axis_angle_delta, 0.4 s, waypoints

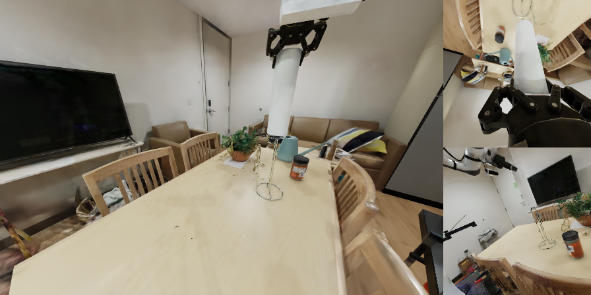R 633 38 541, 41 -54 -74, 77 64 -3, 77. Camera 370 512 438, 74 -56 -37, -60 -80 -1

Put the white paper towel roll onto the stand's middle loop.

position: 0.0 0.1 -1.3; rotation: 0.77 0.00 -0.64 0.2; gripper: 3.7
